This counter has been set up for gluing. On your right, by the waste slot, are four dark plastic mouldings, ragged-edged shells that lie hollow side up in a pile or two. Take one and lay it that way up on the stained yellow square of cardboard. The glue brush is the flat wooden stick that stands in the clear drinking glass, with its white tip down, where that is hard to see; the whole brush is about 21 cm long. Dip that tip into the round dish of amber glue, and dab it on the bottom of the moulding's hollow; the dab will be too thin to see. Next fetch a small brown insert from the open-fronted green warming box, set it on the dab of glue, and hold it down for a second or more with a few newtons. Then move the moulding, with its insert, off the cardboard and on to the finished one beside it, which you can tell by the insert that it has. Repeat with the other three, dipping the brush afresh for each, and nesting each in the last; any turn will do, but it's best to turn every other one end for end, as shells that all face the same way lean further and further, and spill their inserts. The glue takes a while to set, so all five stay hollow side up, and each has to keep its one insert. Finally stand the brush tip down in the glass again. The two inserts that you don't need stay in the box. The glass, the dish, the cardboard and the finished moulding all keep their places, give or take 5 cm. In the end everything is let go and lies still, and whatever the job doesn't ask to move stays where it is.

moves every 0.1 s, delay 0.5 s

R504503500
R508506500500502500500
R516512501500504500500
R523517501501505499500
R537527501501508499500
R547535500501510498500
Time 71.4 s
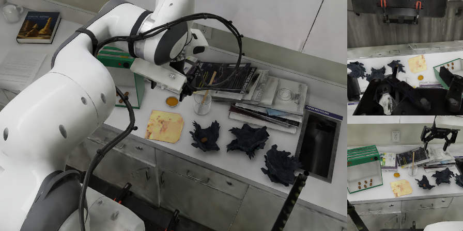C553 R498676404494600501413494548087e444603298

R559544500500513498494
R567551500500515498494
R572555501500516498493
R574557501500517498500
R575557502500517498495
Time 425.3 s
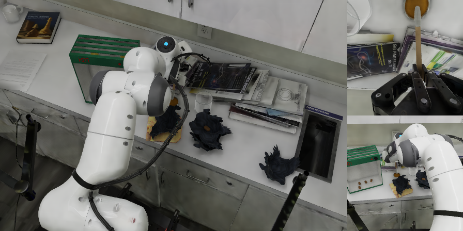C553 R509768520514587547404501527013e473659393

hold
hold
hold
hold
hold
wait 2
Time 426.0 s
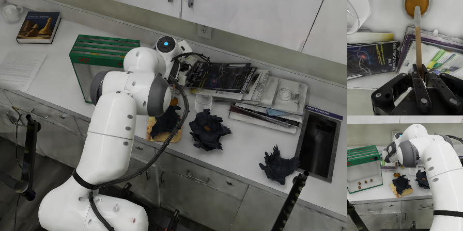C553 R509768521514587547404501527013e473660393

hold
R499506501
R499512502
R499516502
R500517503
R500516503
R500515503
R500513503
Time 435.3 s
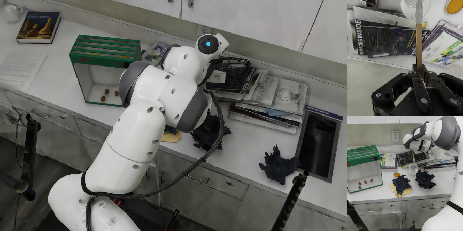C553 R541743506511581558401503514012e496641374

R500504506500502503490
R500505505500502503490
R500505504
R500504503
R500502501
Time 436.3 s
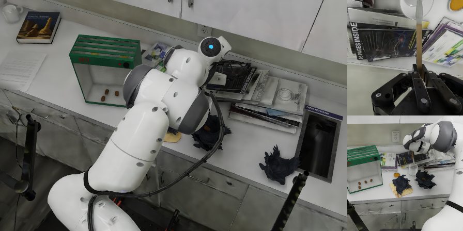C553 R542748508510581558401500517012e497647377

R500515498
R500528497503499499490
R501537498505499498490
R502541497506499498490
R501542497505499498490
R501538497504498498490
R501533498504498498490
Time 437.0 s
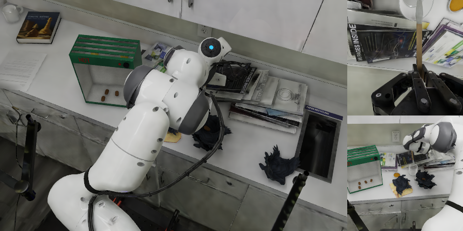C553 R542750508509581557401499517012e497648378

R501524500504497498490
R502517501504497497490
R502507503504497497490
R502500504504498497490
R502496504504498497523
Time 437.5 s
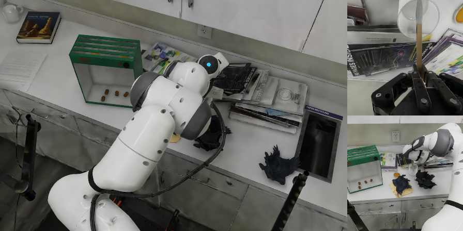C553 R542766505510581558402498519012e500657380

R501495504504497498523
R501496504503497498522
R501497503503497498514
R502498502503498498505
hold
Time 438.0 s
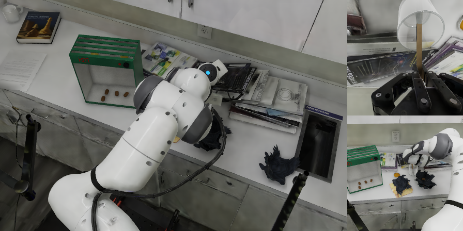C553 R542773504510580559402498519012e501662380

hold
hold
hold
hold
hold
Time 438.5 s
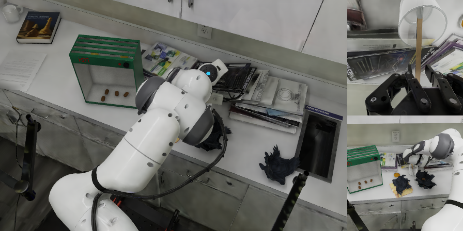C553 R542772505510579561401499517035e502662380

hold
R499492493
R498484488
R494474480
R490466471
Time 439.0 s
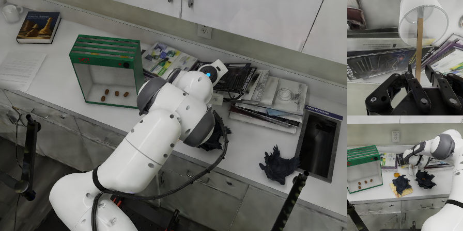C553 R542772506510578562401500516035e503663379

R478469469
R467476469499499500500
R448488471500500500500
R435498473501501500500
R421505472499500501500
R414507471497500501500
R414506467492498501500
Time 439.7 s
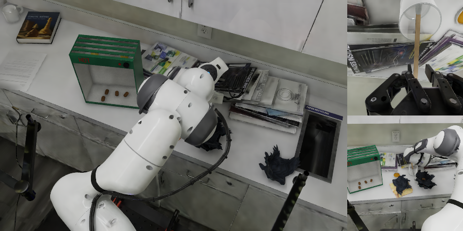C553 R541764503511576564401500516035e503656377

R417504464488497500500
R420502462485496500500
R422501461484495500500
R422502460482495500500
R423503460482495501500
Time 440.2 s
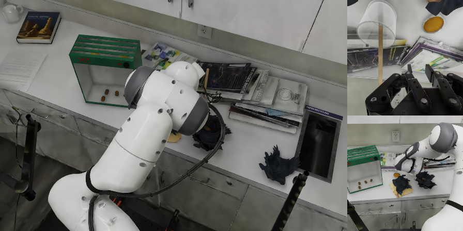C553 R514766498508575566401500511035e495649379

R423503461482495501500
R422503463482495501500
R422503471486495500500
R422503480489496500500
R423504496501497502500
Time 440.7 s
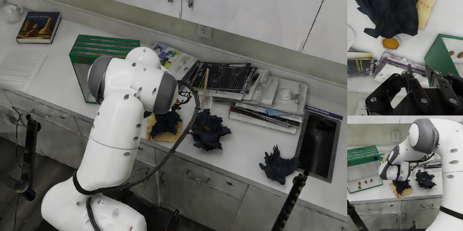C553 R479772490501584554400502499035e475641384

R425505510510498503500
R436509523516499504500
R445516530518499504500
R461524535513501504500
R473529540508502503500
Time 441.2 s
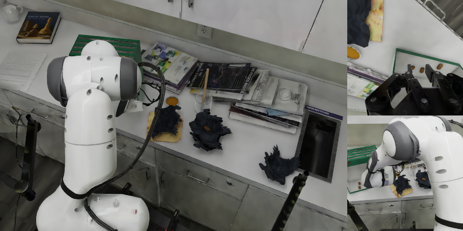C553 R446776482495591541401501486035e454637385

R485525537504503502500
R492520534503503502500
R498512524502503501500e495524508
R500507516501503501500
R500503510
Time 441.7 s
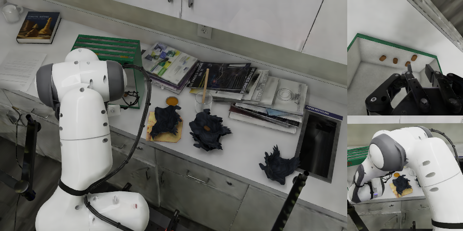C553 R422779488490583555402501480035e445645389

R499501506
R499500504
R500500502
hold
hold
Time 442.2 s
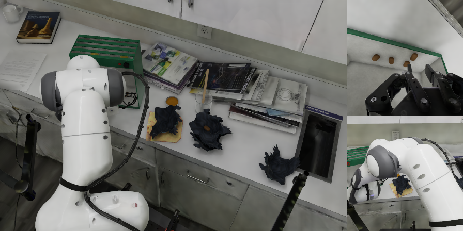C553 R419785497489581558402500481035e443656394

hold
hold
hold
hold
hold
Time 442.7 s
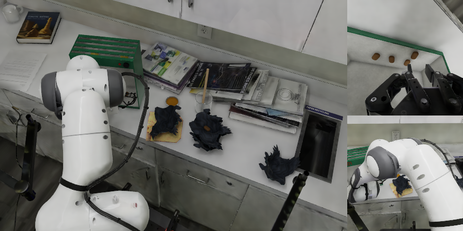C553 R419785498490581558402500482035e443656394

hold
R501506504
R500512508
R500518513
R499523516
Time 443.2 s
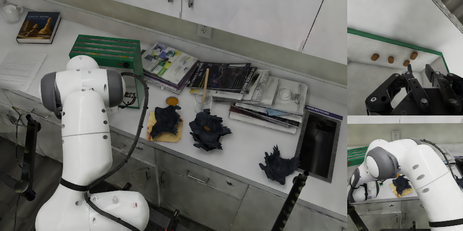C553 R419785498489581558402500482035e442657394

R499523515
R499520513
R499518511
R499515510
R499514509
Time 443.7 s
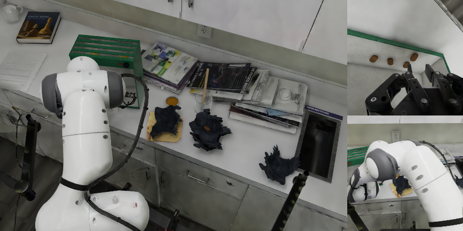C553 R419788499489582557402499482035e442659395

R500513509
R500509507
R501506505
R501503503
R501501502
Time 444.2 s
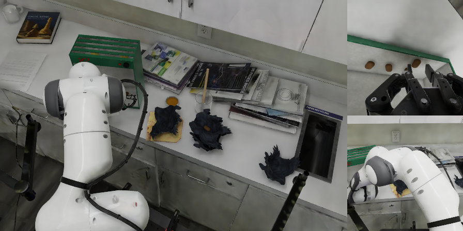C553 R418795503489581557402499483035e441667396

hold
hold
R500501501500500499465
R500501500500500499465
R500501500500500500468
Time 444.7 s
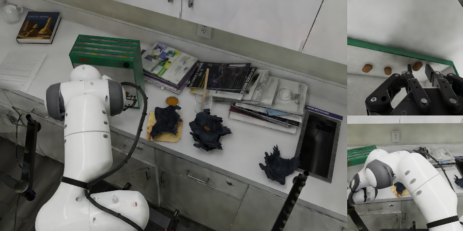C553 R418798504489581557402499483035e441670397

R500500500500500501478
R500500500500500501482
R500500500500500501482
R500500500500500501482
hold
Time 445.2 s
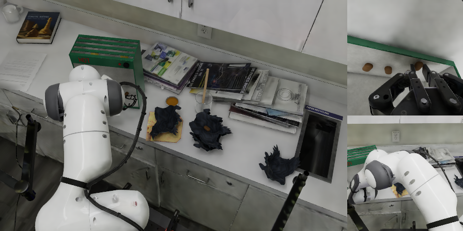C553 R418798504490581557402501482020e440670397

hold
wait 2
R500492496
R501485492
R502474485
R504464478
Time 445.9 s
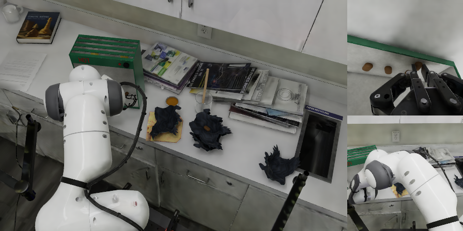C553 R418798505490581557402501482018e440670397

R507453467
R510446457
R519449453498503499490
R529455452498505498490
R545467454497510498490
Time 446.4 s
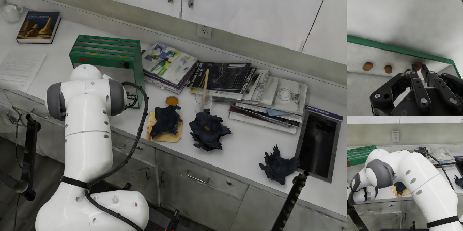C553 R418796504489581558402499482018e442668397

R558476456496515499490
R573483458495520499490
R583485459495523499490
R587485459495525499490
R588484459495525499490
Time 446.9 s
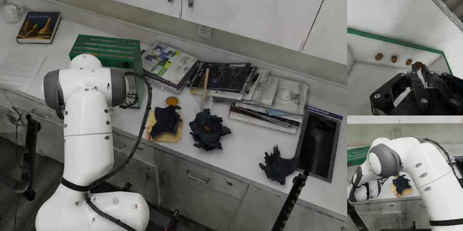C553 R423783496490581558401499485018e445654393

R587483460496525499490
R585483460496525499490
R582483461495525500490
R578484462495524500490
R566488467495522501490
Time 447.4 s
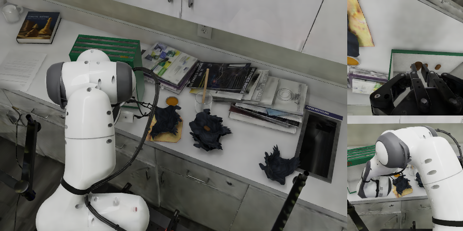C553 R449781484504584554401498510018e451645390

R555492471496520501490
R537503479497514501490
R523513486498508501490
R511517492499504500490
R507520496
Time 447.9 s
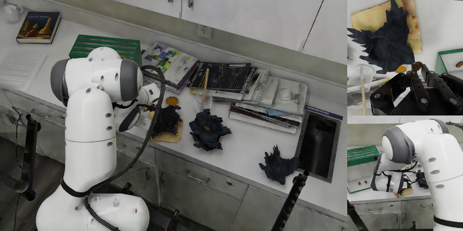C553 R482780473520587545408501540018e456640387

R505513501
R503505504
R503499505
R503495505503501499490
R503494504503501499490
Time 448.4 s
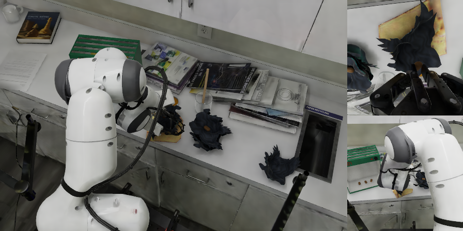C553 R494783466525589539414501552018e458640387

R504494503
R503496502
R502497500
hold
hold
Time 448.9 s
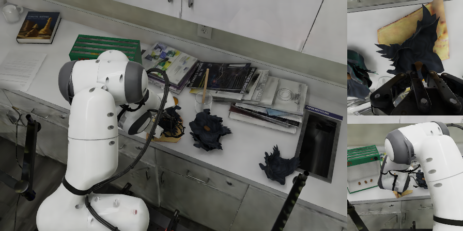C553 R495787466525589538415501552018e459643389

hold
hold
hold
hold
hold
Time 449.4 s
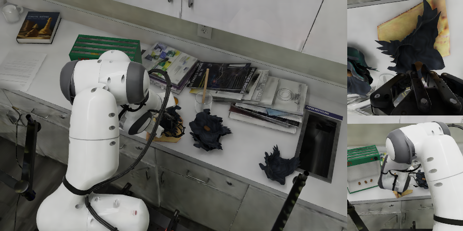C553 R496786467526588539415501553018e460644389

hold
R501507502
R503513507
R504520511
R506526516
R506527516
R505525514501500501490
R503522510
R502518507
R502515505
R501513503
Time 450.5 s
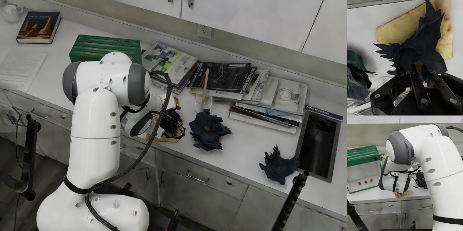C553 R496790468526589539415501553018e460647390

R500509504
R499510502
R499512500
R499512500
R498514499
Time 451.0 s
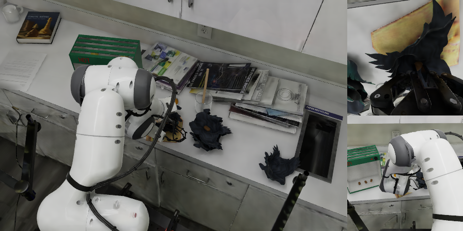C553 R497797468525589539415500553018e463652393

R498516497
R498516497
R498515497
R498515497
R498515497
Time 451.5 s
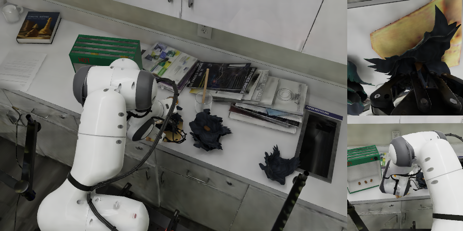C553 R497797468525588540415500553017e464654393

R498515497
R498515497
R498514497
R498514497
R498514497
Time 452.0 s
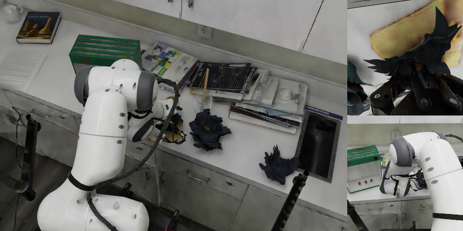C553 R497798468526587541415500553017e465654393

R498514497
R498514497
R498514497
R498514497
R498514497
R498514497
R498514497
R498514497
R498514497
R498514497
R498514497
R498514497
R498514497
R498514497
R498514497
R498509497
R499505498
R499501498
R500497499
R500498499498500501514
R500498499498500501510
R500498498498500501510
R500498498
R500498498
R500497499
R501496499
R501496500
R501496500
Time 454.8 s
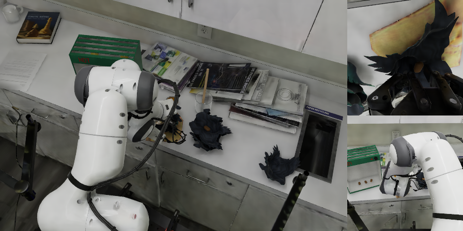C553 R497798468526588541415500553028e465654393

R500497500
R499497500
R498490498
R498482497
R497471494
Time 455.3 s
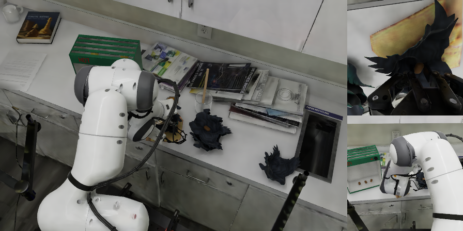C553 R497798468525588540415500553027e465654393

R497461491
R497463488498497499500
R498469485497495499500
R500477483493488497504
R502483481489482495500
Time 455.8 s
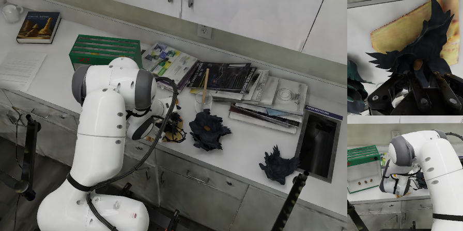C553 R497795469525588540416500554027e463651392

R505485478486475494510
R505485477484471493506
R505485475483468492510
R506485474483467492505
R505485474483467492509
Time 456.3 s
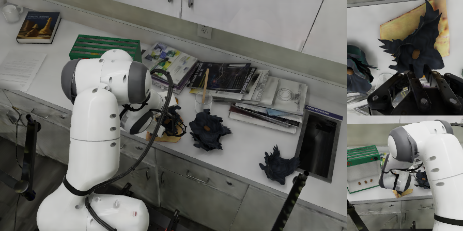C553 R496784466524589538413502549029e460641387

R505485474483466492505
R506487476483466491509
R506489479483466491505
R505494484485469492509
R505497489487471493505
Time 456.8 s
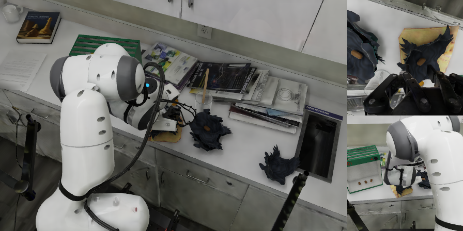C553 R498780457520594526402516515042e457633382

R508507492492480495500
R511516495496487497500
R511520498498492498500
R511524503499494498500
R509520508501495498500
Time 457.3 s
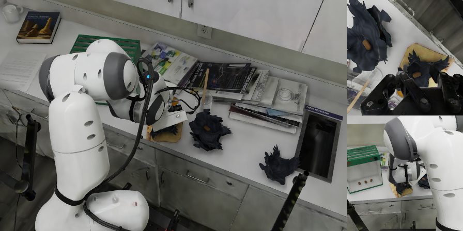C553 R500777448520597513407523473054e454628378

R506515512502495498500
R506510515503496498500
R505507516503496498500
R506506516503496498500
R505506516503496498500
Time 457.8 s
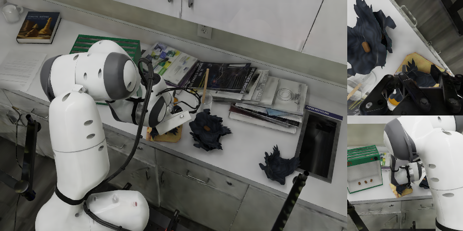C553 R502780443521598507411522461056e454628379

R505507513503497499500
R504506508
R503504504
R501501501
hold
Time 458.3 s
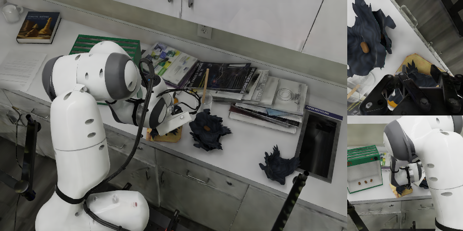C553 R502782444521597508411523460056e454630380

R498498500
R498498499
R499498499
R499498498
R499498498
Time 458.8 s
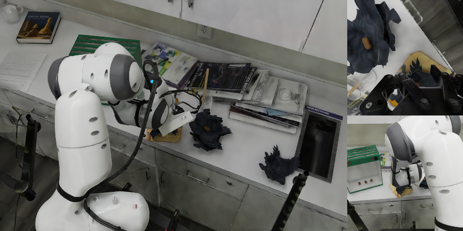C553 R504784447522597510412524459056e456632382

R499498498
R499498498
R499498498
R501505499
R503512500
R504520501
R506526503
R508529505
R509529507
R508527507
R508525507
R506519507
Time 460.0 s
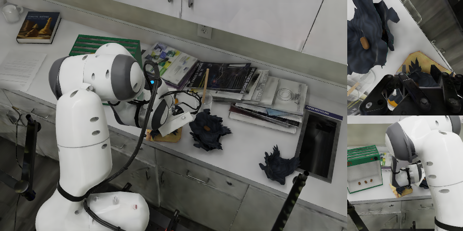C553 R503785446522597510412524458056e457633383

R505514506
R503510506
R502508505
R502507504
R502507503
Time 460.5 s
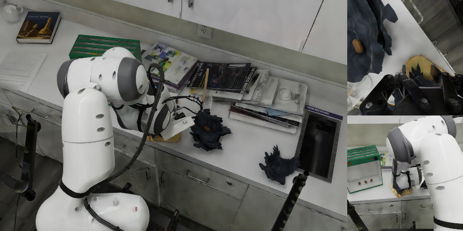C553 R505792447522597510412524458056e459638386

R502505502500499500460
R502503501500499500460
R501501500500500500460
R500499500500500500460
R499499500500500500466
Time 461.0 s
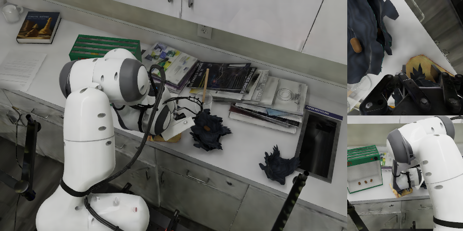C553 R506794448522597510412524458056e460640387

R498499499500500500469
R498499499500500500469
R498499499500500500469
R499499499
R499499499
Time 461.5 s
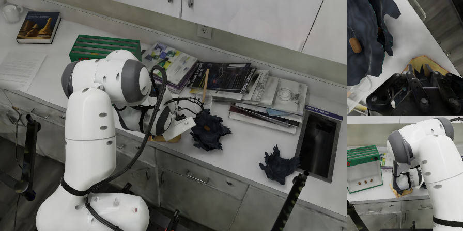C553 R507796448522597510413524458031e460642388

R499499499
R499499499
R498490496
R497482492
R497467491
R498452491
R502438490
R505429487499502502490
R511425482498502502490
R517424477498502503490
R528434471498504504490
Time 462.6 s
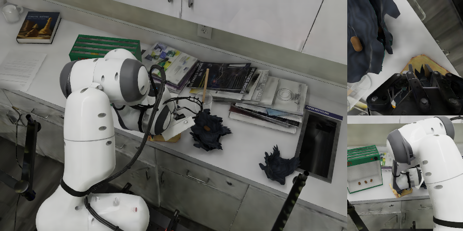C553 R506793449522597511413525458031e459639386

R537444466498506504490
R549457460499507505490
R559467457500508505490
R564484457500509505490
R564498459500509506490
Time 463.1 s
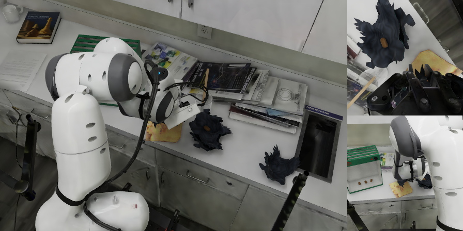C553 R511770448523597513412526460031e458625376

R554513466501508506490
R547523474501507506490
R536532486501505504490
R527539494501503502490
R517536502
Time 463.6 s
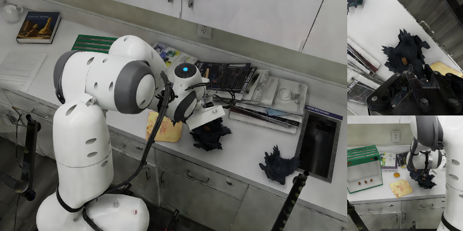C553 R532758435521597512408523470030e467617365

R510532505
R507520507
R507510507
R507502506
R508499505
